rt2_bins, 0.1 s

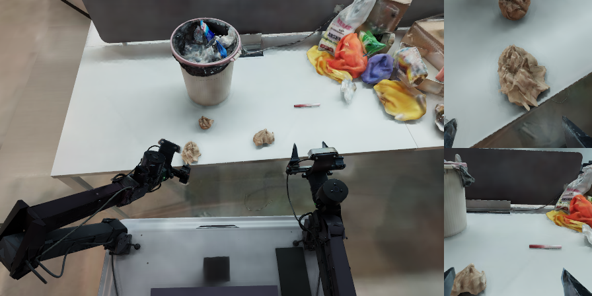R 249 -296 174, 100 5 0, 5 -100 0, 88. L 260 139 68, 69 -32 -65, -42 -91 0, 88. Camera -139 -16 867, 49 -1 -87, -2 -100 0

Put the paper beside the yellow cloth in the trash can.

0 128 128 128 128 128 128 0 130 127 125 129 131 126 0
